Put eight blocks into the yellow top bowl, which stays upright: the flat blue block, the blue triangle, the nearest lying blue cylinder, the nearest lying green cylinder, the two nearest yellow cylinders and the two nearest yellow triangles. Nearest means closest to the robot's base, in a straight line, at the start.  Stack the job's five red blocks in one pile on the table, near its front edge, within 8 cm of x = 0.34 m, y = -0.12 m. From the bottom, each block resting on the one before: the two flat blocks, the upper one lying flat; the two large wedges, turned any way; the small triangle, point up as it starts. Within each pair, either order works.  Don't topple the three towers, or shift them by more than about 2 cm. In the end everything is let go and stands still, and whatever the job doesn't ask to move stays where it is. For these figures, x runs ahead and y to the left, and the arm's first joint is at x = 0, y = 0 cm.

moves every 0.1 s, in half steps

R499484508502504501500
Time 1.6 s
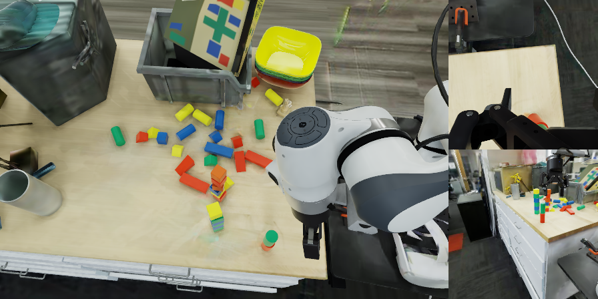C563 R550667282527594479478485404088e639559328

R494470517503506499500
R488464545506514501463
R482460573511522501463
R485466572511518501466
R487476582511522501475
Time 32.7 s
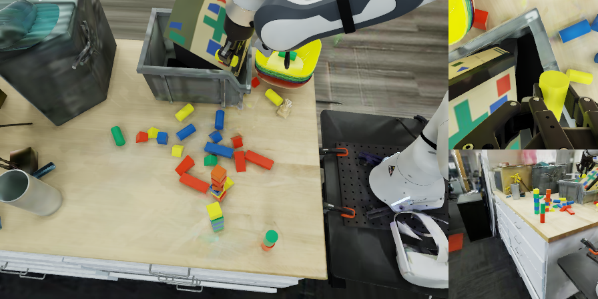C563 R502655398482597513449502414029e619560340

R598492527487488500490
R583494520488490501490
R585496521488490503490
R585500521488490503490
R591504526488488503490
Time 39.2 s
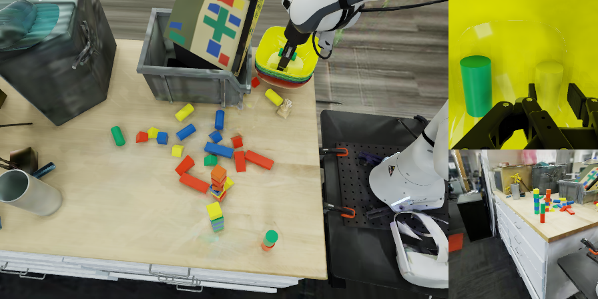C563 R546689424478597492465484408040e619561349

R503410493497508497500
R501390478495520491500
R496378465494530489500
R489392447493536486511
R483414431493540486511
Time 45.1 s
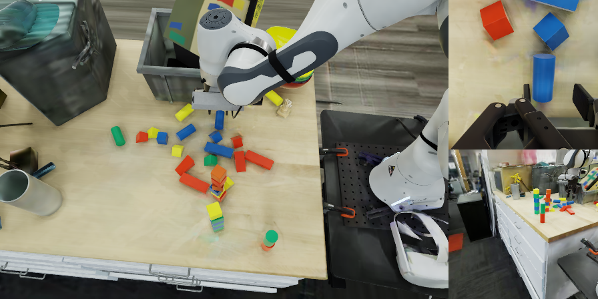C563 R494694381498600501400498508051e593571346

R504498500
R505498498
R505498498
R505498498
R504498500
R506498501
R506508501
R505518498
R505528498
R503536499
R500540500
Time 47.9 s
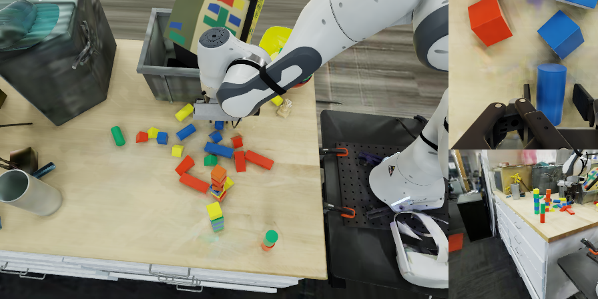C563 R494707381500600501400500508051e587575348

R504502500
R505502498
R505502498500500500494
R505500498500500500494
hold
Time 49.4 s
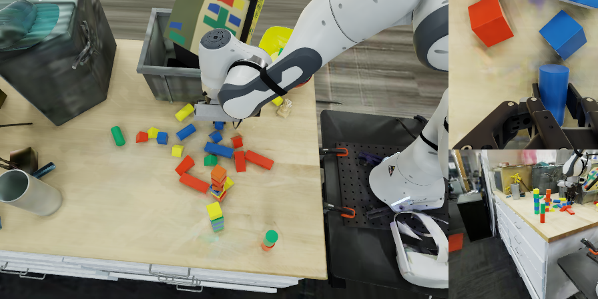C563 R495707381500600501400500508031e587575348

R500496500500500500467
R500496500500500500471
R500496500500500500471
R500496500500500500471
hold
hold
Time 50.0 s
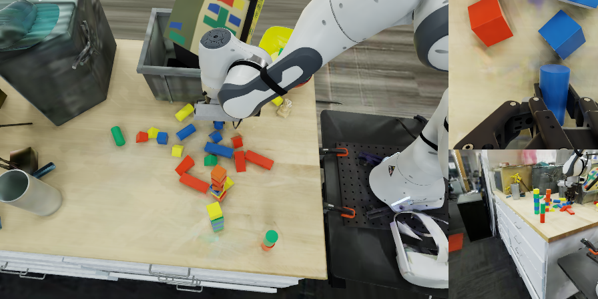C563 R495707381499600501400499508029e588575348

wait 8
R503482499
R503462499
R503432499
R503406499
R503380499
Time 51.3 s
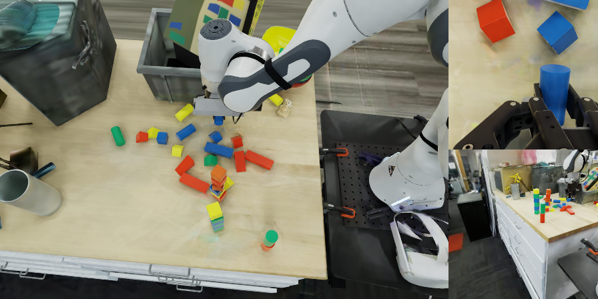C563 R495699381499600501400499508029e592572347

R500364500
R498352499
R496348500
R496348500498496499490
R497350503499490502490
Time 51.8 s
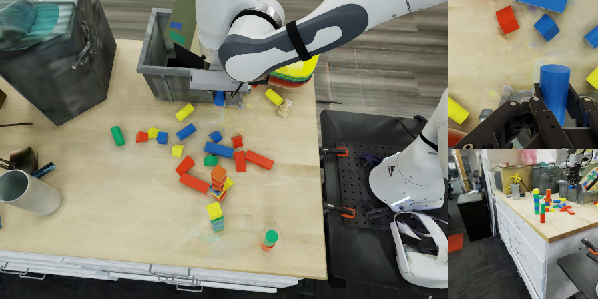C563 R496671381499600502400499508029e603565343

R508356517499476502490
R520362529501464503490
R538398548501458503490
R550430560501456503490
R550460560501460503490
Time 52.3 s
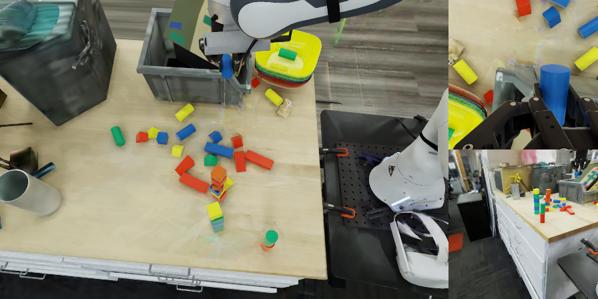C563 R502649387496600503401497489029e614561340

R555492562501460503490
R562512561501456503490
R552518550501462503490
R551524552502460505490
R550530554503456508490
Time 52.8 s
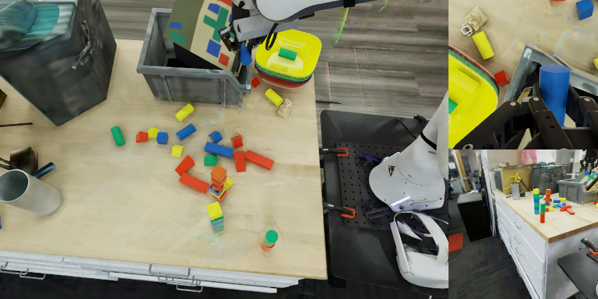C563 R513651398496600502405497468029e619560340

R539526544503462508490
R543530550503460508490
R544532553505458509490
R535526544505464509490
R539530549505462509490
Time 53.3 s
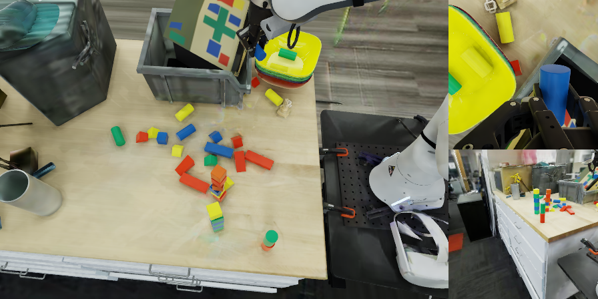C563 R522657407494600503415497448029e623559341

R544530553505458509490
R537524545505464509490
R540528551505462509490
R542530552505460509490
R534526546505464509490
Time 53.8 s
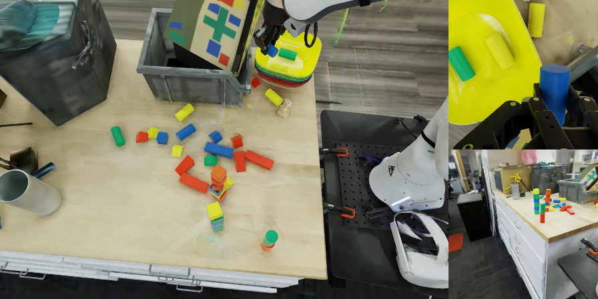C563 R532663416492600504428497430029e626559341

R539532551505464509490
R540536553505462509490
R536534552504464511490
R539540555504466511490
R539548559507466510490
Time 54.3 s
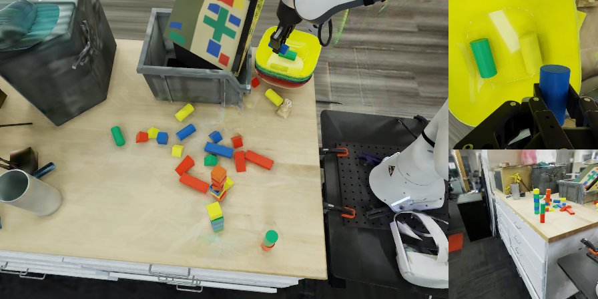C563 R542669424489599504444498417029e627559343

R535550558507468510490
R530558555506470507490
R521562551506474507490
R514560546506476505490
R502556538505484504490
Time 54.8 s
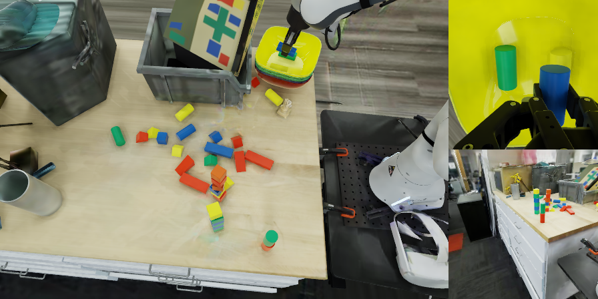C563 R549679430487599504458498409029e625560346

R497550531505488504490
R490542526505492504490
R491536524505494504490
R491528524503496503490
R489524524502498505490
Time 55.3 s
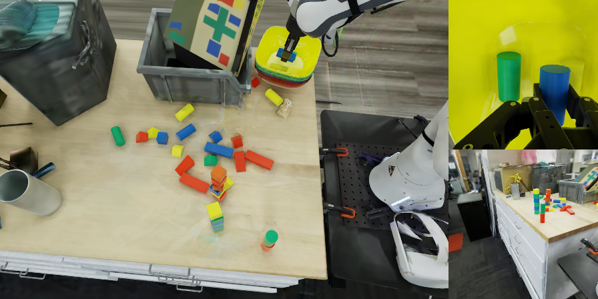C563 R550686430487599504461499408029e621561348

R489522524502498505490
R489522524504498506490
R489524524505498504490
R492520523
R490514522
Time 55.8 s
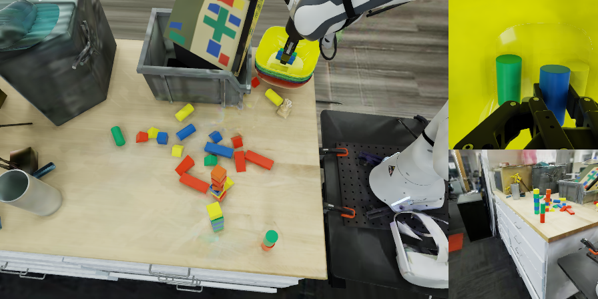C563 R550689431486599504461498408029e620561349

R490510522503498503514
R488506521503498503512
R488504521503498503512
R488504521503498503506
R488504521503498503500
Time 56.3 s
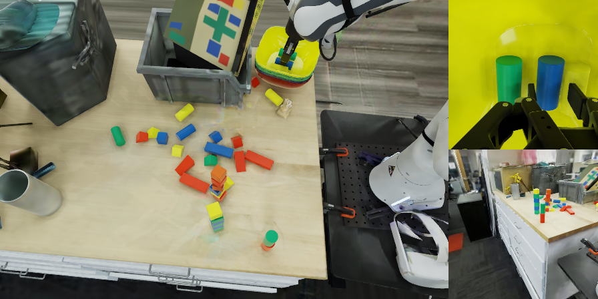C563 R550689431487599504461498408041e619561349

R488504521503498503500
R488504521503498503500
R489504519
R492504518
R492502512
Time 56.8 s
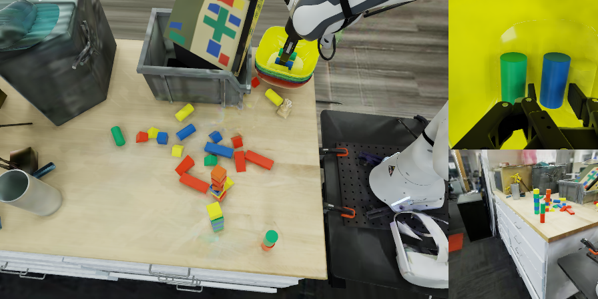C563 R549690433485599505461499408041e618562350

R492500507
R493500506
R493498506
R493498506
R493498506
R493500506
R493500506
R496500505
R496500505
R496500505
R496498505
R497498503
R497500503
R497500503
R497500503
R497500503
R497500503
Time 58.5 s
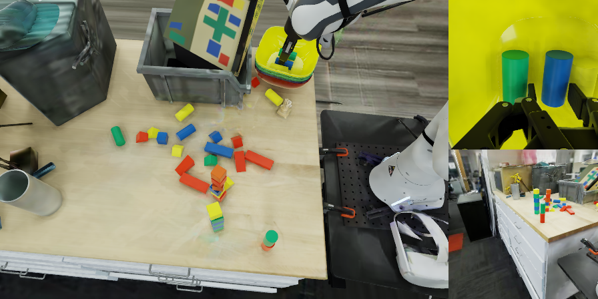C563 R549690433485599505462499408041e618562350

R497500503
hold
hold
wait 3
R500478500
R500458500
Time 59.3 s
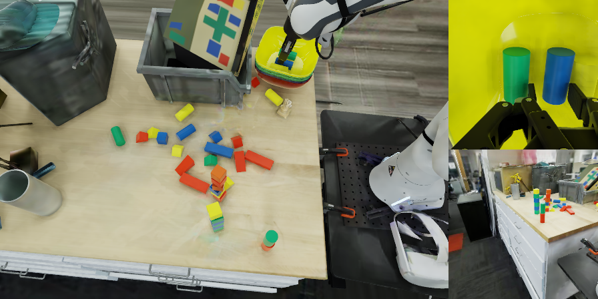C563 R548689434485599506462499408041e618562350

R500426496502502496500
R504400486502506490500
R500386461507514479500
R495382438511522470500
R487408417517526464460
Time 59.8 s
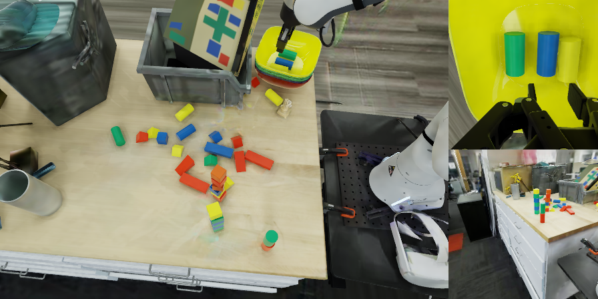C563 R545674431494599510458507410040e623560346

R481436406520530461460
R490464430516524470462
R492486435518524471471
R494496440521526468480
R492506435526530461490
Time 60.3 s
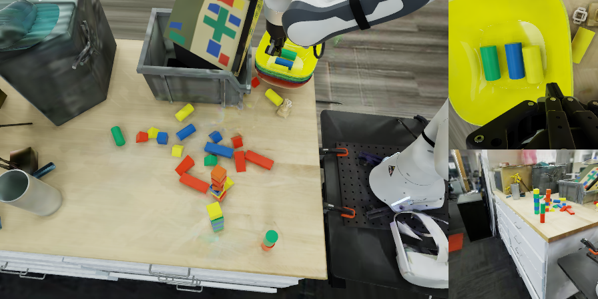C563 R540669416514597519449523417001e623560341

R484512429530530459500
R485528432533530460500
R488540440536528459500
R505558460537528462500
R517566477536526464500
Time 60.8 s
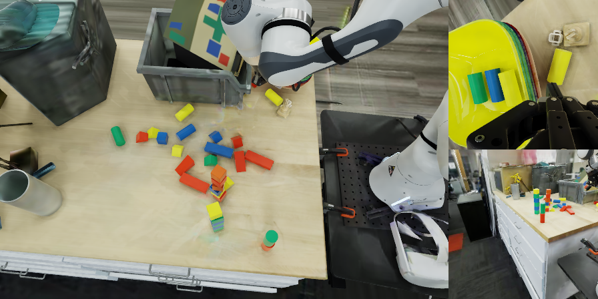C563 R537678401538588529445547431000e611562342

R520552496531522470500
R524544511529518476500
R524530520527514479500
R525522522525512483500
R524516520525508485500
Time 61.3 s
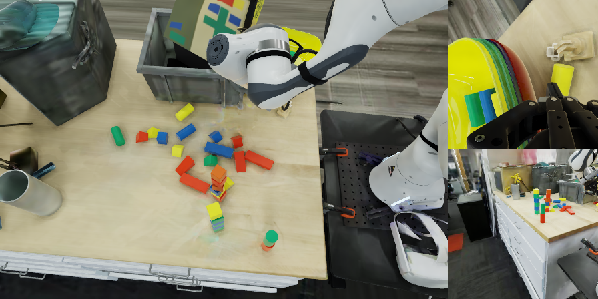C563 R540689400551580533446559441000e600567344

R520508518521506488500
R519502517520506489500
R517496516518504490500
R516494518517504492500
R516494518517502492500
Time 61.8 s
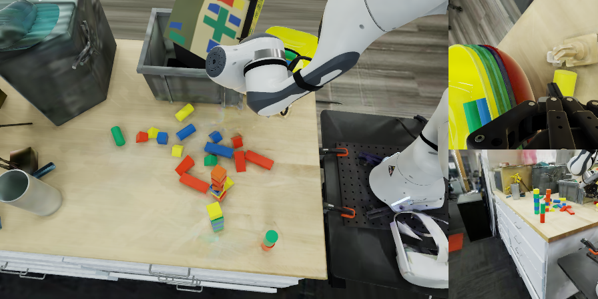C563 R543693400555576535447564445000e596569345

R517496521517502492500
R518496519516502494500
R514492517514502493500
R512486517513502495500
R510482518513502495500
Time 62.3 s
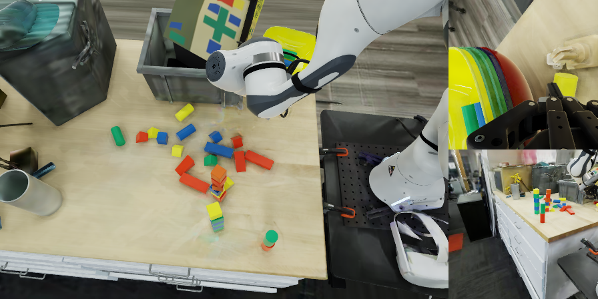C563 R544696400556574536447566446000e595570346

R510480518512502497500
R510480518512502497500
R510480518513502495500
R510480518512500497500
R508480517512500497500
R508480517512500497500
R508480517512500497500
R508480517512500497500
R508480517512500497500
R509482513511502496500
R507486508508502497500
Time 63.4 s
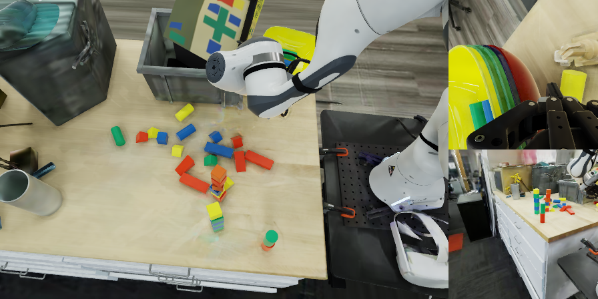C563 R545694403557572538448568449000e595570345

R504490502
R502494501
R502494501
R504496502
R504496502
R504496502
R502496501
R502496501
R502496501
R502496501
R502496501
R507506503
R513516506
R519524506
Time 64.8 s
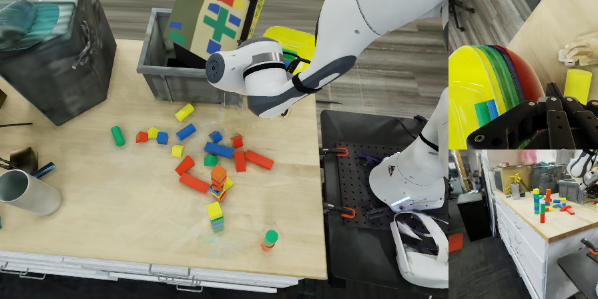C563 R546693403558571539448570451000e594570345

R523534508
R523540506
R519542506
R514538504
R512536503
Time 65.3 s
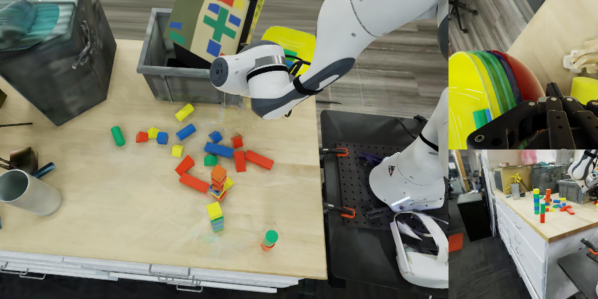C563 R549697405560570540449571452000e594570346

R512534503
R510530502
R510528502
R510528502
R507526503
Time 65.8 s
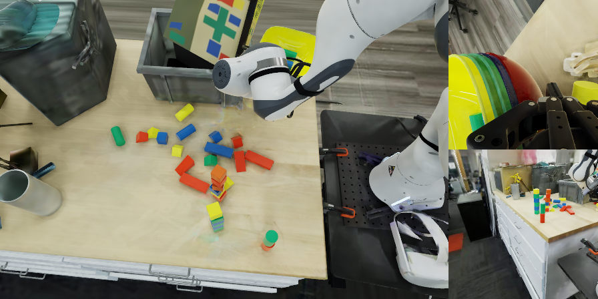C563 R550699405560570540449571452000e593571346

R505526502
R504522502
R504522500
R504520500
R504520500498498505500
R503518499498498505500
R503518499
R503518499
R503518499
R503518499
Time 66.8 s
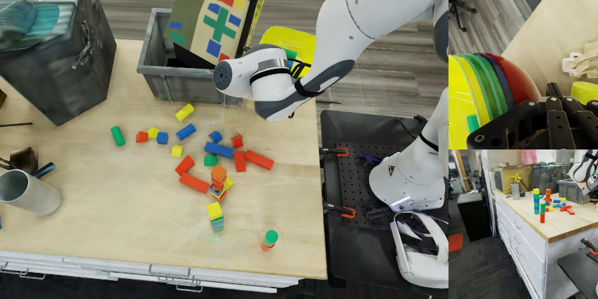C563 R550701406559570540449571451000e593571347

R504514500
R504510500
R502504501
hold
hold
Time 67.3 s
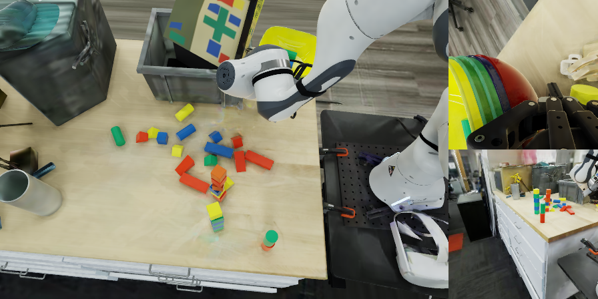C563 R551702406558571540448570451000e593571347

hold
R494500495497500503500
R489502491495500506500
R485502484493500510500
R483500479491500511500
R483500475488502512500
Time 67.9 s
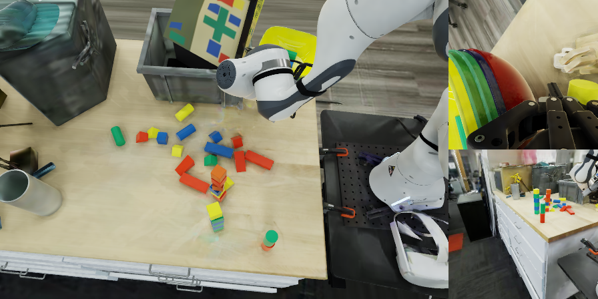C563 R548703406555574540446567449000e593571347

R485498471487502514500
R485496469485502513500
R486494467485502513500
R493492473487502509500
R493492473487500509500
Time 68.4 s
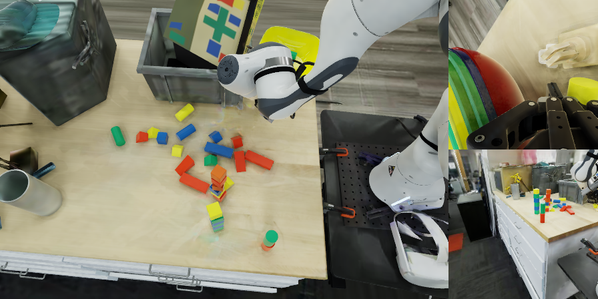C563 R545704404550579537441562448000e595570347

R491494472487500509500
R493494473487500509500
R493494473485500509500
R491494472485500509500
R494494475486500507500
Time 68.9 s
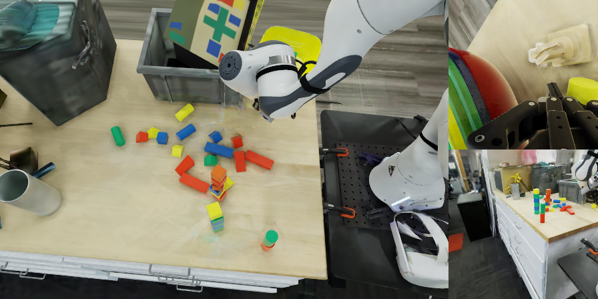C563 R543704402545582534438556445000e596569347

R497492477489500506500
R500492480489500504500
R502492481492500503500
R502492481492500503500
R502492481493500501500
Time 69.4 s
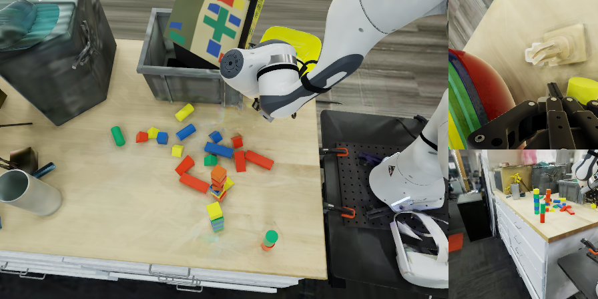C563 R542704401544584533437555445000e597569347

R503492484493500501500
R503492484493500501500
R503492484493500501500
R503492484493500501500
R503492484493500501500
R502492486493500501500
R502494490
R502496495
